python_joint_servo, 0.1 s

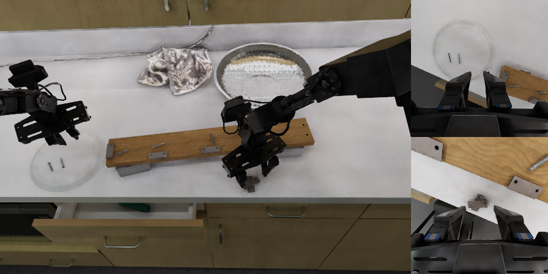R joints 22 43 14 1 33 -1, 379 -147 31, 0 0 -100, 35 -94 0, 62. L joints -1 34 8 10 28 -27, 507 292 123, 35 7 -94, 29 -96 4, 25. Camera -6 -18 715, 61 -3 -79, -13 -99 -6
right.servo_j([0.383, 0.752, 0.249, 0.014, 0.570, -0.017])
right.gripper.move(0.062)
left.servo_j([-0.022, 0.585, 0.145, 0.176, 0.480, -0.469])
left.gripper.move(0.025)

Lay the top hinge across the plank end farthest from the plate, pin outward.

right.servo_j([0.390, 0.783, 0.235, 0.023, 0.557, -0.020])
right.gripper.move(0.063)
left.servo_j([0.048, 0.603, 0.150, 0.205, 0.484, -0.491])
left.gripper.move(0.027)
